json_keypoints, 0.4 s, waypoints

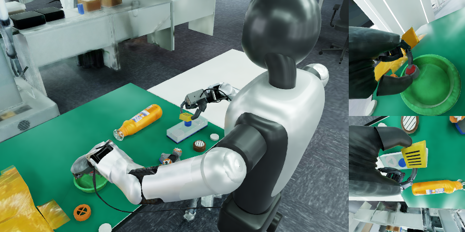R 444 -171 157, -6 57 -82, 99 10 0, 45, tips 47 116 106, 39 148 136, 23 110 67, 1 114 69, -21 114 67. L 557 298 77, 0 0 -100, -79 -61 0, 27, tips 80 -119 97, 68 -127 136, 47 -101 73, 25 -111 71, 5 -114 70. Camera -179 653 886, 53 -62 -58, -76 -65 0
{"right": {"points": [450.4, -238.9, 255.2, 411.4, -174.1, 156.5, 476.1, -167.6, 156.7], "thumb": [47.3, 115.9, 106.0], "index": [38.7, 147.7, 136.0], "middle": [23.2, 110.2, 67.3], "ring": [0.7, 114.0, 68.6], "little": [-20.7, 114.4, 67.3]}, "left": {"points": [557.0, 297.7, 196.7, 538.3, 283.3, 76.8, 575.6, 312.0, 76.7], "thumb": [79.6, -119.3, 97.0], "index": [67.6, -127.3, 136.0], "middle": [46.9, -101.1, 72.5], "ring": [25.4, -110.9, 71.4], "little": [4.5, -114.3, 70.2]}}

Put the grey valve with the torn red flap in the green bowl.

{"right": {"points": [450.3, -239.0, 255.2, 413.2, -174.0, 156.5, 474.3, -167.9, 156.7], "thumb": [47.1, 115.7, 106.3], "index": [38.7, 147.5, 135.9]}, "left": {"points": [554.4, 296.1, 172.0, 527.2, 275.9, 52.2, 579.8, 316.3, 51.8], "thumb": [78.4, -116.4, 106.1], "index": [67.8, -128.1, 136.3]}}
